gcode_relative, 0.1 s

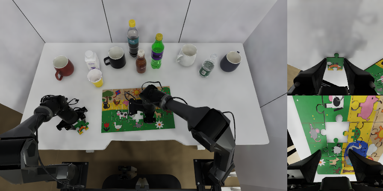R 262 -39 19, -3 -1 -100, 100 4 -3, 80. L 215 298 14, -11 -9 -99, 62 -78 0, 49. Camera 0 -8 850, 39 -1 -92, -1 -100 0

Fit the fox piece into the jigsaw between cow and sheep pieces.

T1 G91 G1 X-0.3 Y-0.3 Z3.9 A0.0 B0.0 C0.0 S79.0
T2 G91 G1 X-1.0 Y0.0 Z2.6 A0.5 B0.0 C-0.1 S42.9
